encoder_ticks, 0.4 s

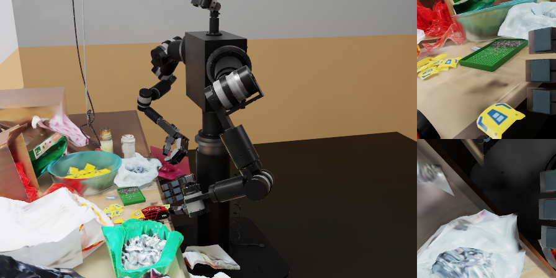R joints 67 -32 -99 -111 -68 -73 49, 123 -314 51, 58 -1 -82, -2 -100 0, 74, tips -111 -55 137, -131 -139 139, -105 -158 137, -81 -176 130. L joints -56 -66 -84 100 -83 -67 -2, 211 114 6, 91 -13 -40, -5 -98 21, 54, tips -111 61 134, -116 122 135, -91 141 135, -68 161 128. Torso joints 28. Base. Head 0 68. Camera 572 1755 911, -29 -89 -34, -95 31 0
2814,1687,924,782,1275,1212,2602,74,-111,-55,137,-131,-139,139,-105,-158,137,-81,-176,130,1410,1295,1092,3181,1103,1282,2023,54,-111,61,134,-116,122,135,-91,141,135,-68,161,128,28,0,0,2048,2048,2823

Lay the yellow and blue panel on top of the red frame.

2814,1687,924,782,1275,1212,2602,73,-111,-56,137,-131,-139,139,-106,-158,137,-80,-176,130,1405,1295,1092,3178,1103,1277,2017,53,-110,61,134,-116,122,135,-91,141,135,-68,161,128,28,0,0,2048,2048,2822
